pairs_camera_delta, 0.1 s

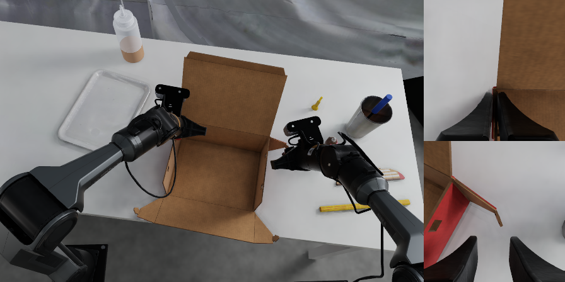R 204 35 815, -17 0 98, 96 -24 17, 28. L -90 -42 834, 5 -5 100, 98 18 -4, 5. Camera 851, 5 -41 -91

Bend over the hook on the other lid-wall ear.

R: position x=-1 y=-7 z=+5 rotation rx=+1.0 ry=+0.0 rz=+0.8 grip=+1 | L: grip=-5
